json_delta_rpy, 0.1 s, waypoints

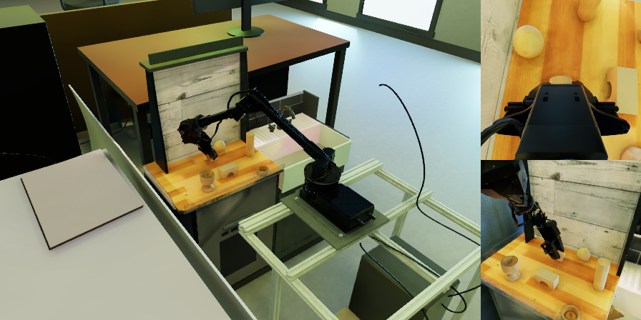R 403 122 38, 1 -57 -82, -99 -14 8, 28. Camera -579 638 766, 69 -45 -56, -54 -84 0

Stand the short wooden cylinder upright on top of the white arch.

{"arm": {"position": {"x": -6.1, "y": -4.7, "z": 19.5}, "rotation": {"roll": 10.6, "pitch": 6.1, "yaw": 6.3}, "grip": 0.00}}
